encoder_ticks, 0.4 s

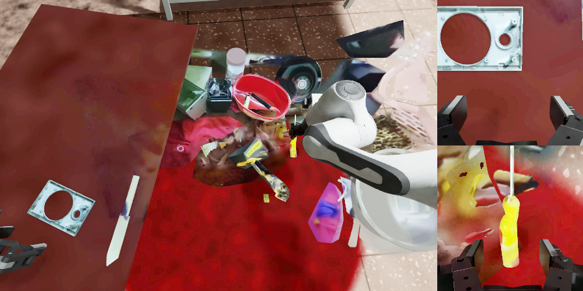R joints -8 35 16 -101 -13 134 -19, 657 -181 100, 0 0 -100, -21 -98 1, 52. L joints 27 -13 12 -115 3 102 20, 377 565 418, -1 0 -100, -46 -89 1, 74. Camera 393 170 873, 32 -3 -95, -8 -100 0
1953,2445,2229,901,1902,3569,1832,52,2350,1900,2186,736,2079,3212,2278,74

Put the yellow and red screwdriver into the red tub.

1962,2466,2221,901,1899,3591,1834,52,2350,1900,2186,736,2079,3212,2278,74
